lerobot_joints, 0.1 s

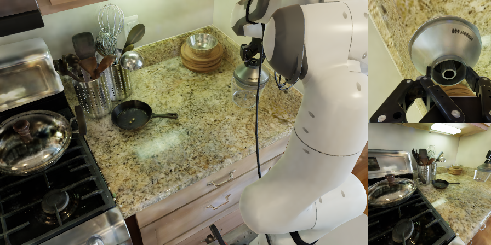R joints -18 5 -12 -122 9 141 -26, 540 -302 199, 25 -6 -97, 19 98 -1, 57. Camera -168 362 859, 61 -32 -72, -47 -88 0
{"j1.pos": -17.9, "j2.pos": 5.2, "j3.pos": -12.5, "j4.pos": -121.8, "j5.pos": 9.0, "j6.pos": 141.5, "j7.pos": -26.4, "grip.pos": 65}

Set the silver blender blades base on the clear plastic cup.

{"j1.pos": -18.1, "j2.pos": 6.6, "j3.pos": -12.3, "j4.pos": -120.4, "j5.pos": 11.7, "j6.pos": 142.2, "j7.pos": -29.2, "grip.pos": 18}
